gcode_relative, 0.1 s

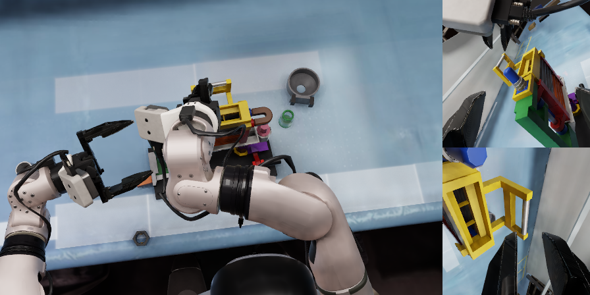R 355 34 322, 71 -17 -68, 70 7 71, 21. L 288 155 281, 31 -95 -6, -79 -22 -58, 83. Camera 86 37 952, 28 -3 -96, -10 -100 0

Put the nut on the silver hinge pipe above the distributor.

T1 G91 G1 X0.0 Y0.0 Z0.0 A0.0 B0.0 C0.0 S21.7
T2 G91 G1 X0.0 Y0.0 Z0.0 A0.0 B0.0 C0.0 S83.5
